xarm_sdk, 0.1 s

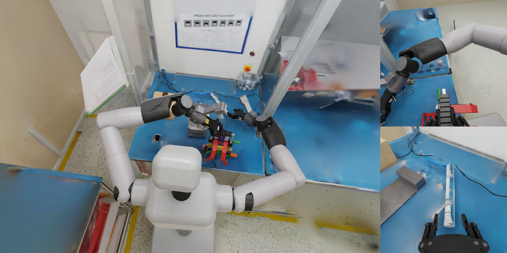R 605 -260 71, 65 50 -57, 58 -81 -5, 47. L 323 -169 283, -10 -77 -63, -99 15 -3, 22. Camera -199 -34 1173, 52 3 -85, 7 -100 1
right.set_servo_cartesian([605.1, -260.2, 71.2, -175.2, -54.8, 31.9])
right.set_gripper_position(566)
left.set_servo_cartesian([323.0, -169.4, 283.1, -176.9, -50.8, -101.2])
left.set_gripper_position(265)

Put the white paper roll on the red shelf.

right.set_servo_cartesian([651.3, -228.2, 63.8, -176.9, -48.8, 31.8])
right.set_gripper_position(572)
left.set_servo_cartesian([323.0, -169.4, 283.1, -176.9, -50.9, -101.2])
left.set_gripper_position(0)
